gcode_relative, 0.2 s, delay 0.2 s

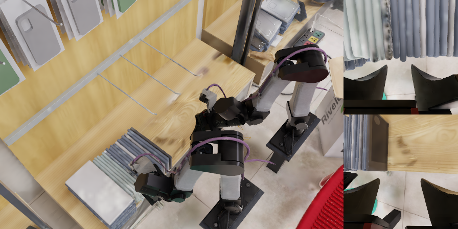R 263 41 123, 73 36 -58, 7 -89 -46, 87. L 253 306 77, 66 -6 -75, -3 -100 6, 50. Camera -104 596 1274, 36 -40 -84, -75 -67 0

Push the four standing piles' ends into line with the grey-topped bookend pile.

T1 G91 G1 X0.0 Y0.0 Z0.0 A0.0 B0.0 C0.0 S87.0
T2 G91 G1 X4.3 Y0.4 Z-0.2 A0.0 B0.0 C0.0 S50.5
